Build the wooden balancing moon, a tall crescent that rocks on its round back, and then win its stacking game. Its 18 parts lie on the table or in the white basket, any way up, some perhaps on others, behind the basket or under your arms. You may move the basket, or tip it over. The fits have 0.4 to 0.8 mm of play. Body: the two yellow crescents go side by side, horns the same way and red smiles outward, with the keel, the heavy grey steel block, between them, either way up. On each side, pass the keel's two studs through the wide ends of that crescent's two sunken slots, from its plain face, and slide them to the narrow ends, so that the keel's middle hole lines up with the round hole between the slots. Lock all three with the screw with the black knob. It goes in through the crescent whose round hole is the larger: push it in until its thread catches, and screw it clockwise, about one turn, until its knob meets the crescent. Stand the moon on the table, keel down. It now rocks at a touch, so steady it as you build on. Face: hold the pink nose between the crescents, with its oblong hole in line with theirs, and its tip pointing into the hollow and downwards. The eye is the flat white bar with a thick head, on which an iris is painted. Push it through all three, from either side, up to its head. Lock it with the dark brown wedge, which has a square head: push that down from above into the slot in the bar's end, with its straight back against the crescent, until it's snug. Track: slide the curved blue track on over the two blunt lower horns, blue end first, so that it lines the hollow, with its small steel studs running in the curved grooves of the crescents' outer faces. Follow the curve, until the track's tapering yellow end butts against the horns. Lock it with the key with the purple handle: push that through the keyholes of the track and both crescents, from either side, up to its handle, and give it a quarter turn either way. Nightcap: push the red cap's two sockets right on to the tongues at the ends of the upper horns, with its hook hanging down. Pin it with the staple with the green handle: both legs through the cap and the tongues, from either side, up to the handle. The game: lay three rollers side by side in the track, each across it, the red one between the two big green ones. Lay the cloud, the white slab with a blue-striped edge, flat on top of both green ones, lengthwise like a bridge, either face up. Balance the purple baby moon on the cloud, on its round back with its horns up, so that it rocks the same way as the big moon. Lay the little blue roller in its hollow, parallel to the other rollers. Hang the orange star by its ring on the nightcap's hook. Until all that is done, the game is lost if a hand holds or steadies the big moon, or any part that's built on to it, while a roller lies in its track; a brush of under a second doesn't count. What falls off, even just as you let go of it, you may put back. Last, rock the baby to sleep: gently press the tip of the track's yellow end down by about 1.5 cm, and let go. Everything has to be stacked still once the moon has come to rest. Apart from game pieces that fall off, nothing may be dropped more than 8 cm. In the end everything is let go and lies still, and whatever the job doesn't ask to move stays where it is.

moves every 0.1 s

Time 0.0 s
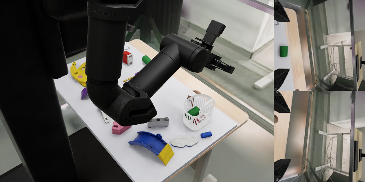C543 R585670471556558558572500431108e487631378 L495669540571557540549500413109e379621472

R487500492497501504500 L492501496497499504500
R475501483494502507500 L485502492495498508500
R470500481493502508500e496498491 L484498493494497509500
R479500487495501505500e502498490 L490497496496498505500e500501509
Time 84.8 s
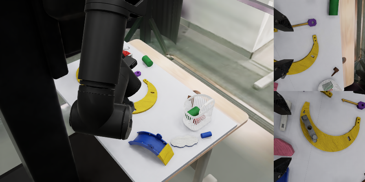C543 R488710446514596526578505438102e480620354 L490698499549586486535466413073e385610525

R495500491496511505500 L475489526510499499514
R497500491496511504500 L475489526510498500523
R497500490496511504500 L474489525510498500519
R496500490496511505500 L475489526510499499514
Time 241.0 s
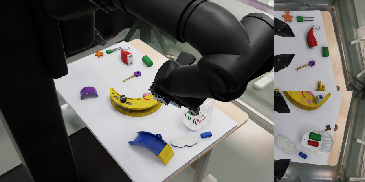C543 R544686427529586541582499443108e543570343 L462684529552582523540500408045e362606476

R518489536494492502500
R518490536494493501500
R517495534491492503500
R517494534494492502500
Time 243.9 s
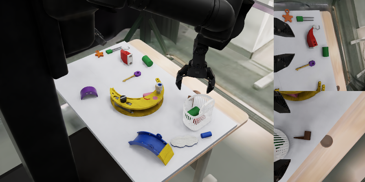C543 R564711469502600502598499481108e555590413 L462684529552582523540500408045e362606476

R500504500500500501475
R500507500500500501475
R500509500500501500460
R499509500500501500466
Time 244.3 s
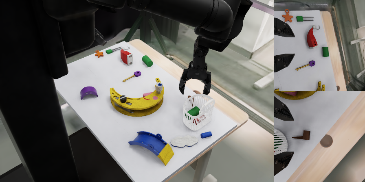C543 R564713470501600503598499480074e554591414 L462684529552582523540500408045e362606476

R499509499500501500460
R499509499500501500466
R499510499499501500469
R499510500499500500482
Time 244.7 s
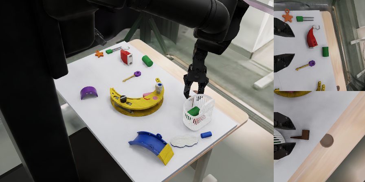C543 R564717469502600502598499479032e553593415 L462684529552582523540500408045e362606476

R499512501500500500491
R499512500
R499509498
R499507499
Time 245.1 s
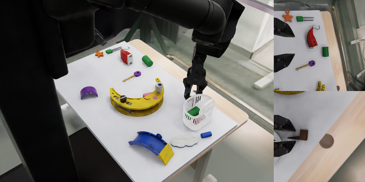C543 R564721470502600502598499478026e551595417 L462684529552582523540500408045e362606476

R500508500
R499508500
R499508499
R499508500
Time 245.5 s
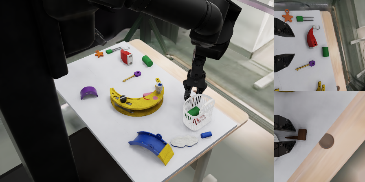C543 R564723470502600502598499478026e549596418 L462684529552582523540500408045e362606476

R499505500
R499502500
hold
hold
hold
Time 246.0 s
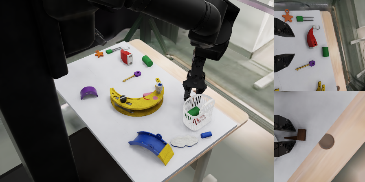C543 R564725470502600502598499478026e549597419 L462684529552582523540500408045e362606476

R499500500500500500474
R499500500500500500474
R500500500500500500483
R500500500500500500492
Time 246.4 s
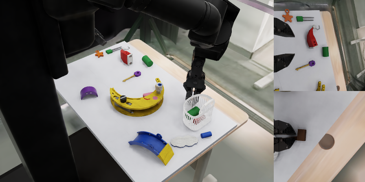C543 R564725470502600502598499478009e549597418 L462684529552582523540500408045e362606476

R500500500500500500492
R500500500500500500492
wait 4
R498485500
R497470500501500500492
R501476503
R493479504505497501492
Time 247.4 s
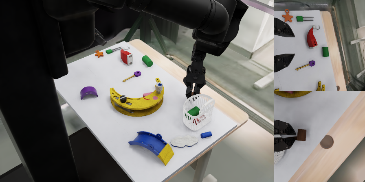C543 R562717470502600504598499480009e553593413 L462684529552582523540500408045e362606476

R480476503508494501492
R478471503510494501492
R476471503510494501492
R476472503510494501492
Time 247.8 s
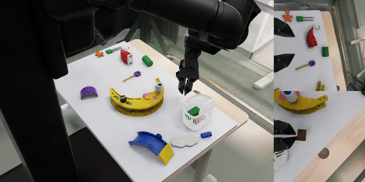C543 R552707470499599517599503489009e558589400 L462684529552582523540500408045e362606476

R475472504510494501492e504494467
R485481503507496501492e501498478
R482482502507496501492
R477478502509494501492
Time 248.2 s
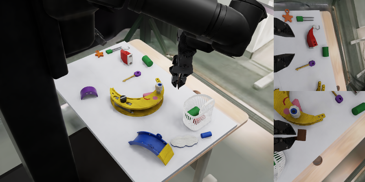C543 R544698472497596528600504497009e559587390 L462684529552582523540500408045e362606476

R473476502510493501492
R471481501511492501492
R466485501512491501492
R472491498509494501492
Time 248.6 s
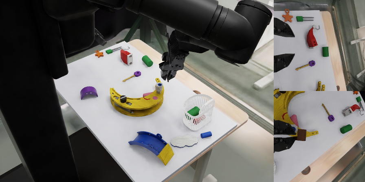C543 R534691474493591542600504508009e558585382 L462684529552582523540500408045e362606476

R471497498509494502492 L508498488494501499514
R467500500511492502492 L517497475488502498514
R471502497508493502492 L517495482491502497511
R471505497508493501492e491511487 L518495482491501497517
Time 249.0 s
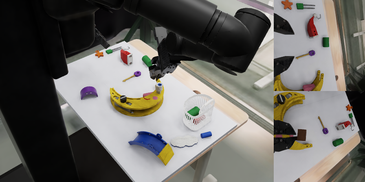C543 R522690474486584553598504519009e556587376 L466684521554583512538488408058e364610477

R468507501512492501492e489515487 L519496475489501498514
R470508498509494503492 L518494481491502498510
R472511496508494502492 L518495481491502498518
R469509500511492501492 L520495477489502498515
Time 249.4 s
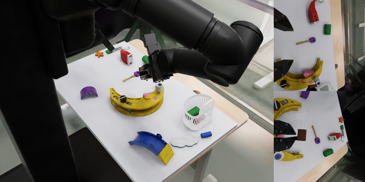C543 R510692476478572566595500532009e552592372 L474682510556583496535471411079e371616477

R470510497508493502492 L517496480490501498511e512511508
R486506496502497501492 L517496481490501498518e512510509
R498502499 L517498478489502498515
L516498483491501498511
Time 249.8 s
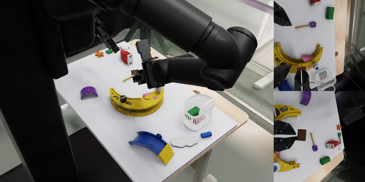C543 R504694475474569568593500536009e551595372 L480681500559579481532457416097e377621479

L516498481490501498512
L516497479490502498509e514509507
L516497480491502499506e511507510
L508500492495501500500
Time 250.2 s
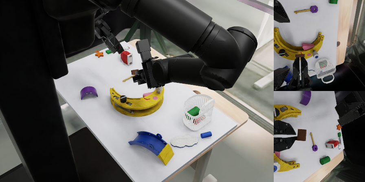C543 R504694475474569568593500536009e551595372 L486679492560574470529445422107e382624481

L507500494496500499500
L507499491495501499500
L508498489495501499500e502501510
L507499493496500500500e499499514
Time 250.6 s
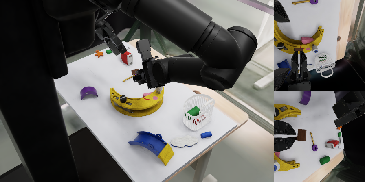C543 R504694476474569568593499536009e551595372 L489678487561571464528439426108e384625482

L503502496
L504501496498501500500
L504500494497501499500e498498511
L504500495497501499500e496497515
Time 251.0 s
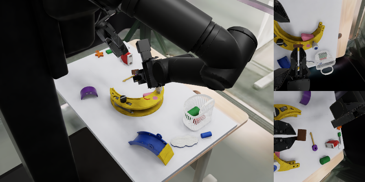C543 R504694476474569568593499536009e551595372 L491678485561569461527436428108e384625485

L501502496
L501501499
Le499499506
Le499499506
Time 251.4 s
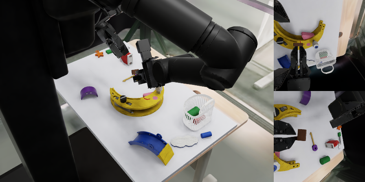C543 R504694476474569568593499536009e551595372 L492678484561569460526435429108e383624488

L499502501
hold
L500501502
L500501502
